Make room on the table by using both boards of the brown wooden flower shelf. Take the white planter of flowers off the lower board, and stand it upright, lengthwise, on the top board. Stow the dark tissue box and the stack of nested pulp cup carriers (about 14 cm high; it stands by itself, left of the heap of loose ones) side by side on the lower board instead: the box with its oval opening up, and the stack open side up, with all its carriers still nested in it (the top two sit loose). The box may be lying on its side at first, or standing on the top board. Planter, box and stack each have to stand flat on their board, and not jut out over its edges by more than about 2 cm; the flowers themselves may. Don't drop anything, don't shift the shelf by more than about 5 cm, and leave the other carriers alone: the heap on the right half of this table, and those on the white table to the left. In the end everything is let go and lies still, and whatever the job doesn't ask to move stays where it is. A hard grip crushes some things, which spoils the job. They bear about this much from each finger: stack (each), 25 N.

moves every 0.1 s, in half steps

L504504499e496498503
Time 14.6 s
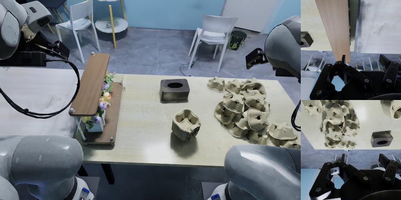C547 R599594377502589546400500505087e574547229 L416596383503590544400502502087e424547235

L516512499494500501500e487492508
L534524498488500502500e473482519
L549534499483500505500e457472532
L558542498479502508500e449464544
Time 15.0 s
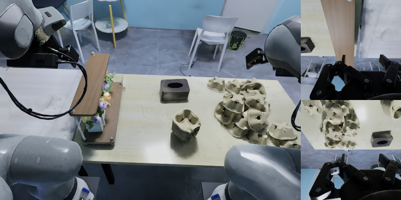C547 R599594377502589546400500505087e574547229 L424602382501593536400500503087e419544239

L568546492477500510500e444462553
L572550485477500516500e446460563
L576550480478500522500e450458572
L577550476482498526500e458458581
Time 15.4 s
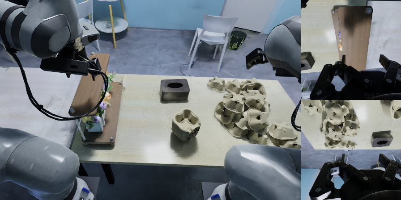C547 R599594377502589546400500505087e574547229 L440613378489597520401488504087e408535252

L574546472487498531500e467460587
L569542467494500534500e477462587
L568536470500502536500e490464589
L566530470508502535500e502468589
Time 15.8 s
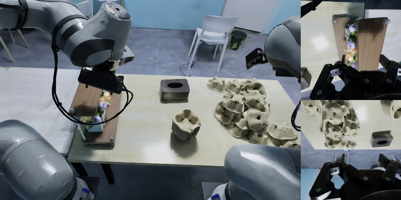C547 R599594377502589546400500505087e574547229 L455622371465592517407464506087e405528270

L564526470514504534500e515470585
L560518471520506531500e524476575
L558514473525508528500e532480563
L557508476526510522500e536484554
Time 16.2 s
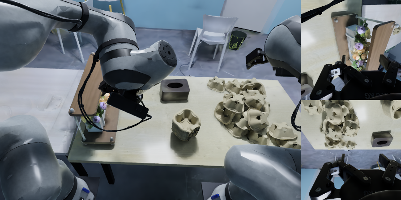C547 R599594377502589546400500505087e574547229 L468626365448579533417444504087e410523285

L551506477526510518500e538488544
L543502480524508512500e534492532
L538502483522508508500e533494525
L526500487515506505500e525496516
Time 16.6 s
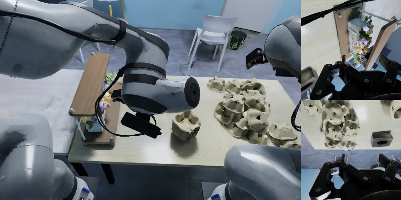C547 R599594377502589546400500505087e574547229 L477627361445568549422437500087e416521291

L513498496509504504500e516498509
L506498501e507498505
hold
hold
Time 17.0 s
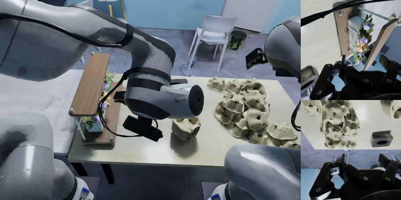C547 R599594377502589546400500505087e574546230 L478627360444565551423436499087e418521292

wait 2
R485506509498498502500 L498502498
R471514517497498505500 L497506496
R440528537492496510494 L495512495
R422536551488494514494 L495516493500500502500
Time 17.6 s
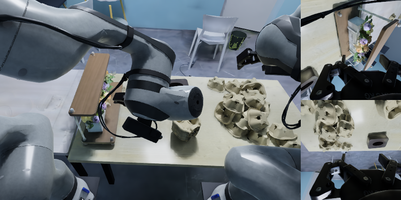C547 R590598382497591542400495503084e577541235 L477628359444565551424435499087e418521292

R402542564485492517490 L494520491500500502492
R396546567485490519495 L494522489500500502492
R390548568485490519491 L491526485500500502489
R392548568485492519495 L489528484501500504495
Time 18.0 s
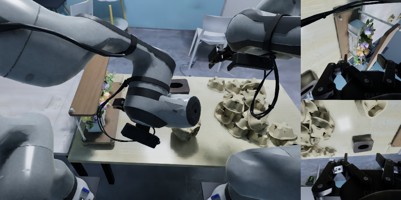C547 R567609395482593531402482497073e584528257 L475633357442564552425434498076e420521293

R392546568485492519490 L488532480501500504490
R391546570485492519495 L488534480501498504494
R393546570485490519490 L484534480501498504489
R395546570483490519494 L485534482501500504493
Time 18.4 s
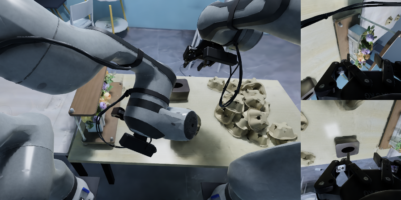C547 R544619409468593518405468493062e582521285 L472639354440561552428431497063e425520294

R395546570484490521490 L483534483501500504489
R392546568485490521495 L481534483501500504494
R392546568485490519491 L479532485501500504489
R392546568485490519495 L479532487501500504494
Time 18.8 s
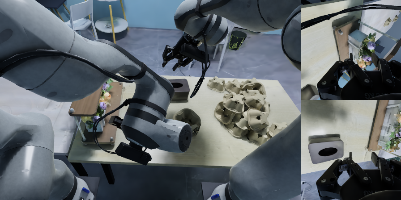C547 R521630422454589505411454491052e573524312 L468646350438559552430428497050e429520295

R393546570483490519490 L478530490501500504489
R393546570483492519495 L476532490501500504494
R388544567483490519490 L474530490501500504487
R387544563485490521495 L474528490501500504492
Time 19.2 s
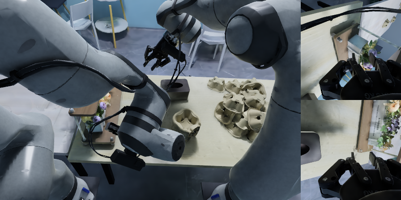C547 R497640436442581491419442492041e563537336 L463652348435556552433426496038e433520296

R386544557485490521489 L474526492501500504488
R385546551485490519495 L475526494501500504495
R378544544483490519490 L477522496500500502492
R378542542483492519495 L481518497
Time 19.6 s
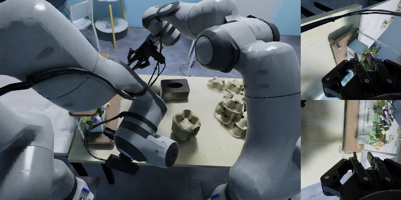C547 R472651444432570478429430494031e555559354 L458657347434554552435424496027e436521297

R391538538485492517490 L484514499500500502493
R401534536486492515495 L486512499
R430522527492494510495 L490512500
R453516519495496507500 L494508499
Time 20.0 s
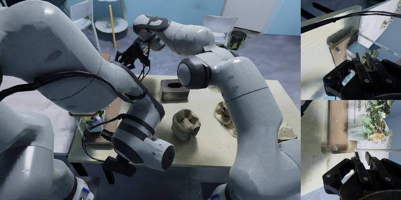C547 R453658450427561469437423496023e549585363 L455659347433553552436423496022e438521298

R481504509 L494504499
R497498505
hold
hold
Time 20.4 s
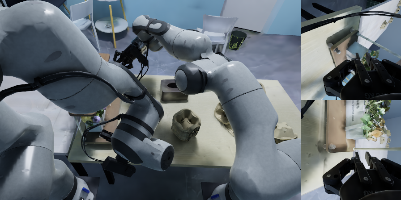C547 R452658451427560468437422497022e548592364 L455659347433553552436424496022e438521298

hold
hold
hold
hold
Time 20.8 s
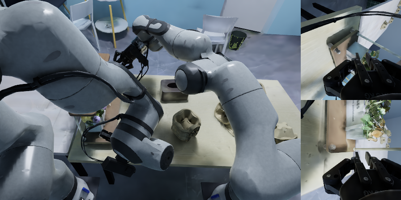C547 R452658451427560468437422497022e548591364 L455659347433553552435424496022e438521298

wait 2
R491508494 L492506510
R481516487 L483514517
R464530480 L465528531500502500500
R453538474 L458536540
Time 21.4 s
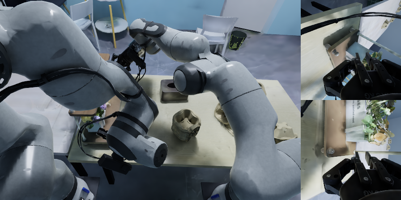C547 R447662447427560468437422497022e546592363 L450662351434553553436424496022e439521300

R469526485 L472526525
R471526487 L474524527
R469526483 L471524534504502499500
R469526483 L468526528
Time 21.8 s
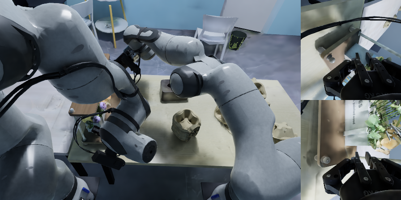C547 R440668443427560468437422497022e543593362 L443668357434553553435424496022e442522304

R474522489 L481520520
R483510495 L491512518
R490508488 L487510521
R493506483 L491508520
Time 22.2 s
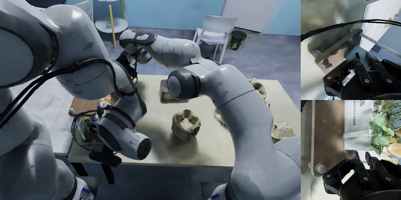C547 R437670440427560468437422497022e542594361 L440670361434553554435424496022e445523307

R499500484 L502500522
R503496483 L502500520
R500500480 L498498523
R497502472 L501498526
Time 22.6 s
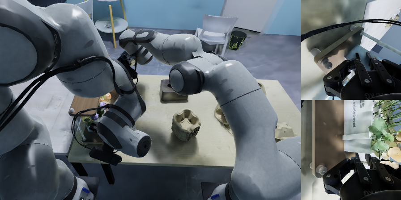C547 R438669440426561471437422497022e542588361 L440671362435554553435424496022e445523308

R497504470 L501496526
R496506468494494501500 L503494528
R494496469494494501500 L503484528
R494486469494494501500 L503476528
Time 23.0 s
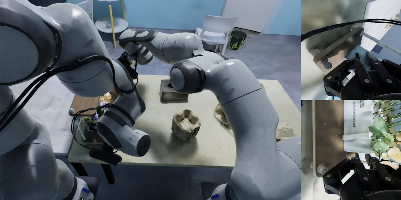C547 R438669440426561472437422497022e542586361 L439671362434554552435424497022e444523308

R492478467494494501500 L503466528
R492478467494492501500 L505462526
R492490465492492499500 L507472525
R492500467492492499500 L507482525
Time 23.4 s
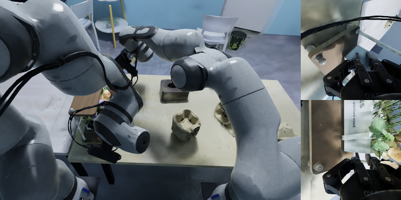C547 R438665440426561473437422497022e543583360 L439667362434555552434425497022e439522305

R492504467494492499500 L507486527505504503500
R492504467494492501500 L509486527505504503500
R492504467494492501500 L509486527505504503500
R492502467494492501500 L509486527
R492502469494492501500 L507486527
R492502469494492501500 L507486527
R492502469494492501500 L507486527
R492502469494492501500 L507486527
R492502469494492501500 L507486527
R492502469494492501500 L507486527
R492502469494492501500 L507486527
R509502470494492501500 L525484528
R525502471494492501500 L541484527
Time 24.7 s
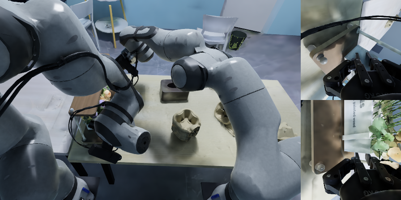C547 R440666440426561472437423497022e544582360 L441667362435555553434425497022e440522305

R552500472494492501500 L566482527
R562496471494494501500 L574482527
R552496470494494501500 L563484525
R547496469494494501500 L559482524
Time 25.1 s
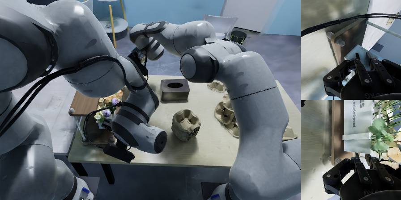C547 R453665441426561472437423498022e550575361 L454666363435555553434425497022e446523306

R551498468494492501500 L563482525
R552496470494492501500 L564480527
R556478474494492503500 L564464529
R556464472496494501500 L564450527
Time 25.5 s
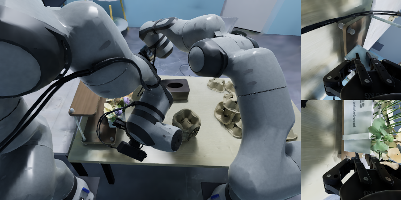C547 R465662442426561472437423497022e556569360 L467663364435554553434425497022e449524306

R548434473496494501500 L554418529
R536414473494494501500 L536400528
R511402474492496501500 L507384529502504502500
R503400473494496499500 L497380529
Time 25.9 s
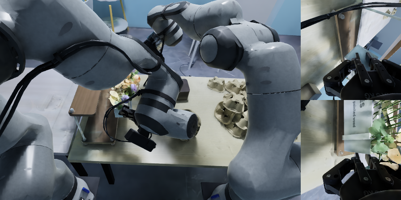C547 R472643443425561474437422498022e560558356 L473643365435554554435424498022e438521300

R499396474494496499500 L492378526502506502500
R499396474494496499500 L492380526502506502500
R493400475492496501500 L485384527502506502500
R483402475494496501500 L476388527
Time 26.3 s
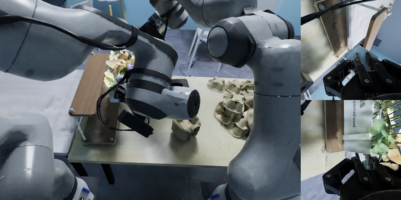C547 R471620445424561476437422500022e562551351 L471620366437554556434425500022e418521292

R459434473494494499500 L458420526502504502500
R440464472494494499500 L441450525
R438486473494492499500 L439474525
R437496475494492499500 L439484525
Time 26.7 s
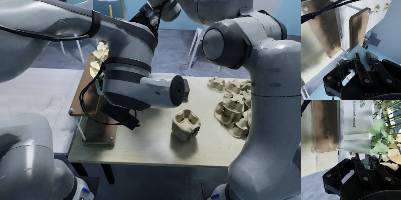C547 R461612445424561477437422501022e558553351 L459612366437555556434424500022e402525286

R434502473494492499500 L438490525504502501500
R434512471494492501500 L439498523
R432514472494492501500 L439500523504504501500
R438508473494492499500 L443496524506504501500
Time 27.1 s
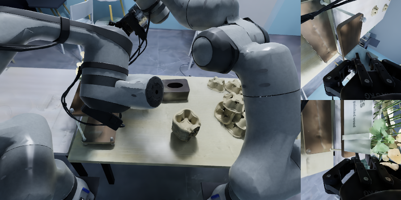C547 R448614445424561477438422501022e553559353 L446614367437554556435424500023e390530281

R444506471494492499500 L449494523
R464518472496492499500 L473502521
R483526471494492499500 L492508522
R493524471494492499500 L500510522
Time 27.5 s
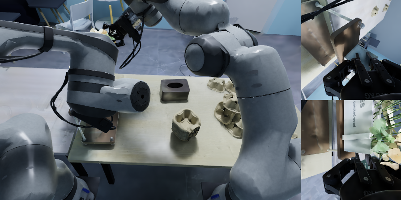C547 R443618445424561476437422501022e550563355 L441618367438554556435424500023e385534278

R491518471496492501500 L502506522e507490519
R493506481496492501500 L504494511e497498517
R493504485494492501500 L505488503
R493502493494494501500 L502486498
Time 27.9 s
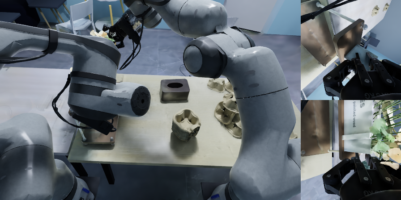C547 R442619445425560474437422501022e549566356 L441619367438553557435424500023e384534280

R494500501 L499490494
L499494494
R497500509 L500498490
R499502514 L501500486
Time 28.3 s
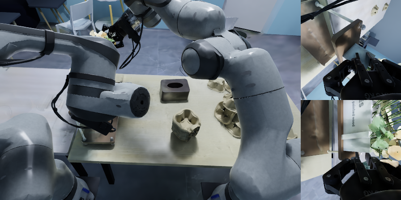C547 R442619445425560473437422501022e548569357 L441618366438553558435424499023e383535280

R499502516 L501500482
R500500510 L500500488e487506517
R499500504 L499502494e491502516
hold
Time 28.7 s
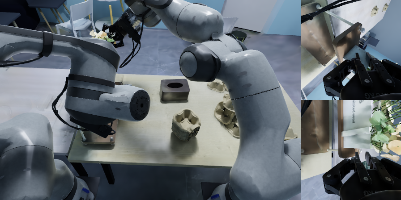C547 R442619447425560473438422501022e548572359 L441618364438553558435424499023e381536281

hold
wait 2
R509488506 L508490490
R522476510 L517482483
R548456520500502498500 L537468467
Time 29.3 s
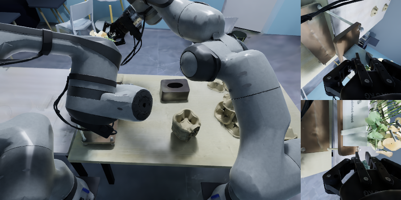C547 R445616449425560473437422501022e549571358 L443615362438553558435424499023e382535282

R567448524500506498500 L547464457
R573470519500518498500 L572488471501508504500
R552500505500520498500 L547506490501508504500
R558522498502532498500 L553528499501510504500
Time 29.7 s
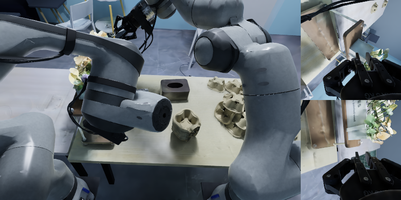C547 R458611453423562483436423510022e557557354 L454614357440551561436423502023e392529287

R574532503501546496495 L570544514501518504500
R599544498501554496495 L590564526501524508500e617452542
R606550489497550496494 L583578542502522510500
R605552495495550495500 L582570550501524506500
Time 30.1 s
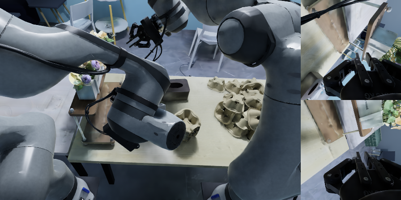C547 R479620454424564511442426535016e563540340 L471627364449548571442419512023e413522293

R620544499493542495500 L578556561499528506500
R623534492491536497500 L572556570497528507500
R625528492489532498500 L564550584495528505500
R627532493487530498500 L559542593493530505500
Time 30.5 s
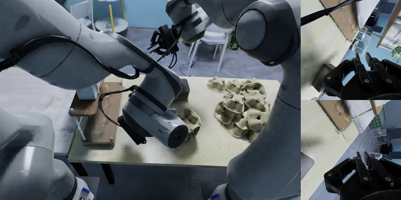C547 R505628454431568526452431555015e569534333 L486638379463547580450417526023e431521299

R620536489487530496494 L550536599491532506505
R622540488489530496494 L547534601489532506505
R614548479489532494494 L547536601489534504505
R611556476487532494500 L551538601491536504500
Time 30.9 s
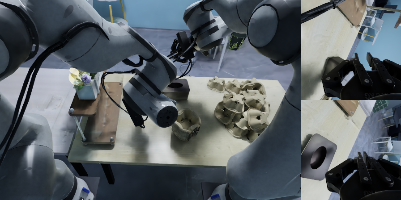C547 R531637451441573534465439571008e573531329 L496645400481552583463418543028e440522307

R604566469487532494500 L548546597491538504500
R600572466488532492500 L550550597489538504500
R595578461488534490500 L550552595488540502500
R590580457488534490500 L552552594490542502500
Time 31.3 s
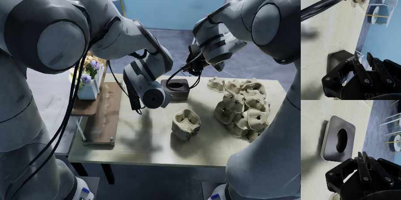C547 R552653444455580540481448583008e575531329 L505655420503559581481421558029e452528319

R581576463490528492494 L545550581492538501500
R576572468491526494494 L541544570492534499500
R553550478493520495495 L532528545494524499500
R536532483495512495500 L522518531494516499500
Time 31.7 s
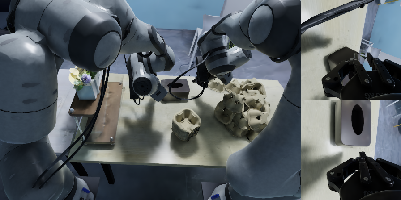C547 R566666438465584541494454589002e576533333 L511663433519563576495424565029e460536330

R513510494 L514508510498508500500
R506504497 L509502503
hold
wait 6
R496514501 L502518502
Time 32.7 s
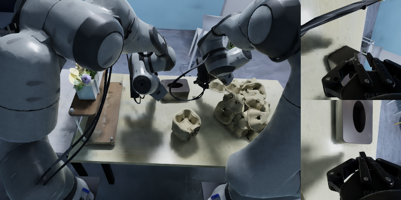C547 R567668438467585541495455589002e576533334 L513663434521563575496424565029e462538332

R492526503 L507536505
R489546506 L510562508
R488552510 L514570512
R489540508 L510552510498500498500
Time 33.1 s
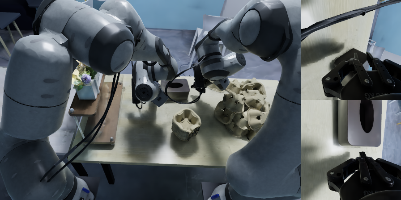C547 R565677438467585540494455589002e575538339 L515675435521563575496424565029e466544337

R493528507 L508536509
R493522507 L508530509
R489518504 L511524506
R486508502 L517514505
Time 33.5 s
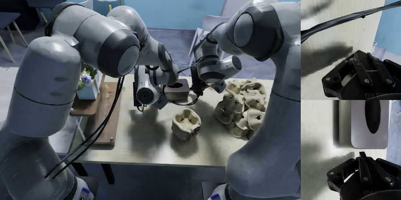C547 R563682439467585541494455589002e574541343 L516681436521563574495425566029e469548340

R484494501 L519498503
R484494499 L516498501
R479498498 L517500503
R473498497 L523500504
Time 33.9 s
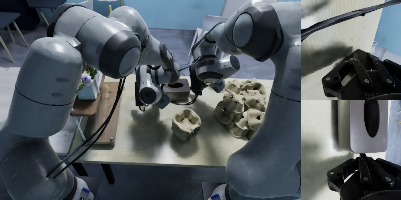C547 R563681439468585541495455589002e574540343 L518681436520564574495425566029e469548340

R473484497 L521484504
R473470497 L521468502
R475458496499496504498 L522454500
R475458494499496504498 L522452496
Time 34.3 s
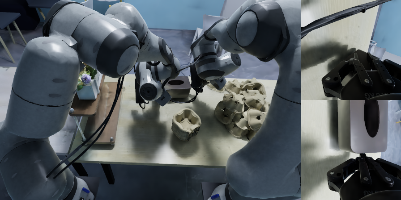C547 R563675440469585542495454589002e574538340 L518676437520564574495425566029e468546339

R474478492499496506498 L522472496
R472494493499496506498 L520490496
R475502494499496504498 L522498498
R475500498 L522494500
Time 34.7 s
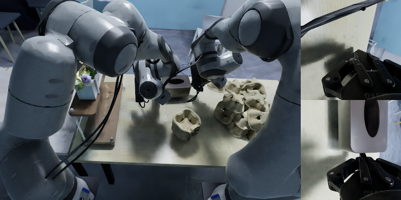C547 R562674439468585542494454589002e574536338 L518674437520564574496425566029e467544337

R475498498 L522492500
R475498498 L522494500
R475498498 L522494500
R475498498 L522494500
R475498498 L522494500
R475498498 L522494500
R475498498 L522494500
R475498498 L522494500
R475498498 L522494500
R462488495 L510482498
R450478493503498504498 L497472494
R429466490507492505498 L475460486501498496500
R417462491509488504498 L464456478501494496500
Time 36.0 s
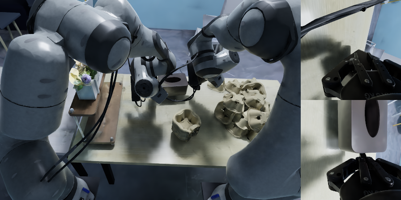C547 R556669439467584544492451587002e572535336 L511670435518564574493425566029e463541335

R425470491507488505498 L472462481503496495500
R424482497505478503498 L475474474502486498500
R415490501505466505498 L470484467502472498500
R407496504503460508498 L469486461504466499500
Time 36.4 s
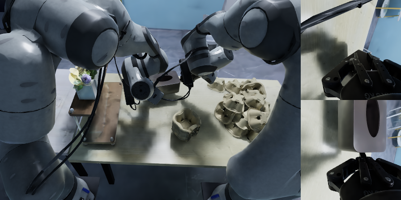C547 R543665440459581542477446581002e571534334 L500667429506564577481425564029e459535329

R412502506503462506498 L474484460504468497500
R409504504503462506498 L478488465502468498500
R409502502503460506498 L476488470502468498500
R408502496503460508498 L479486471504468499500
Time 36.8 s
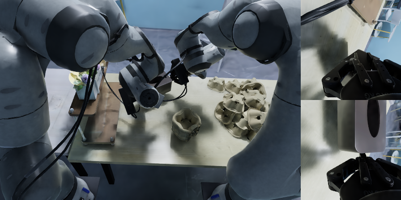C547 R529665443448579533457443570002e569537338 L490667420486564576465425556029e456531324

R410502496501460506498 L483486473504468499500
R409502494501462506498 L485486474504468497500
R407502492499462506498 L484486479502468498500
R437502489499476506498 L497486494502484498500
